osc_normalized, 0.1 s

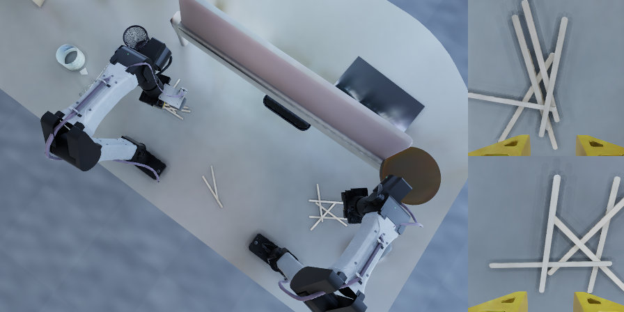R 287 -373 123, 2 -4 -100, -78 -63 1, 22. L 219 328 128, -2 -6 -100, -97 -25 3, 22. Camera 124 -43 964, 9 7 -99, 58 -81 -1

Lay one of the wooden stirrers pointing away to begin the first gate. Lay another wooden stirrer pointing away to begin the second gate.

[0.001, 0.001, -0.008, 0.010, 0.003, -0.022, 0.54, -0.008, -0.004, -0.018, 0.013, 0.004, -0.033, 0.53]
